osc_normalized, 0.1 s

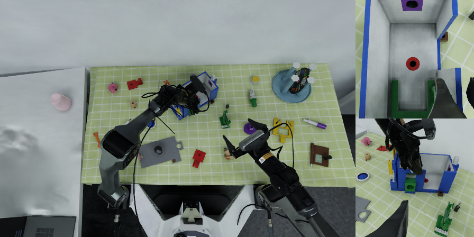R 215 -173 236, 80 46 -40, 53 -84 8, 100. L 390 -28 113, 27 -42 -87, -84 -54 0, 28. Camera -4 -1 999, 33 5 -94, 0 -100 -6

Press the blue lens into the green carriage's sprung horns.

[0.000, 0.000, 0.000, 0.000, 0.000, 0.000, -1.00, 0.005, -0.009, -0.017, -0.010, -0.002, 0.002, 0.46]
